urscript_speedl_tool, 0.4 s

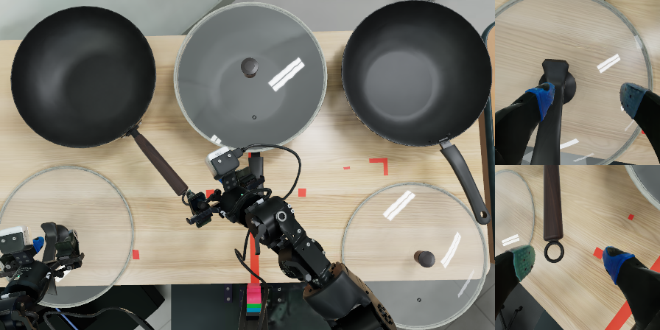R -95 705 19, -61 73 29, 76 45 46, 66. L -411 750 -86, -9 83 55, 98 -3 21, 65. Camera 851, -2 100 9, 100 2 0

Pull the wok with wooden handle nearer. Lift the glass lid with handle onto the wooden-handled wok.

speedl(in_tool([0.005, -0.024, 0.029, 0.04, -0.02, 0.00]), a=5) # right
rq_move(77) # right
speedl(in_tool([-0.017, -0.030, -0.008, -0.01, 0.02, 0.05]), a=5) # left
rq_move(76) # left
